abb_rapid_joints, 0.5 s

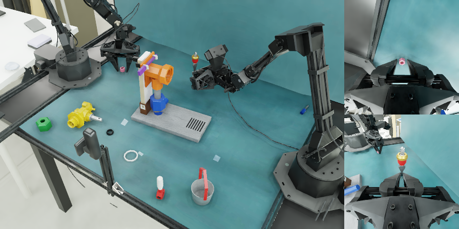R joints -23 28 30 -7 -43 6, 207 38 69, 32 90 -29, 94 -34 0, 6. L joints 47 -13 62 0 41 -71, 132 340 16, -1 0 -100, 46 -89 0, 32. Camera -682 -439 796, 61 40 -69, 55 -84 0
T_ROB_R: MoveAbsJ [-23.0,27.9,30.5,-6.9,-42.7,6.1], vmax, fine, tool0;
T_ROB_R: g_MoveTo 5.6;
T_ROB_L: MoveAbsJ [46.6,-12.5,62.0,-0.3,41.2,-71.0], vmax, fine, tool0;
T_ROB_L: g_MoveTo 32.4;

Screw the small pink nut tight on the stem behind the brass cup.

T_ROB_R: g_MoveTo 0.0;
T_ROB_L: MoveAbsJ [46.6,-12.5,62.1,-0.3,40.7,-71.0], vmax, fine, tool0;
T_ROB_L: g_MoveTo 9.2;
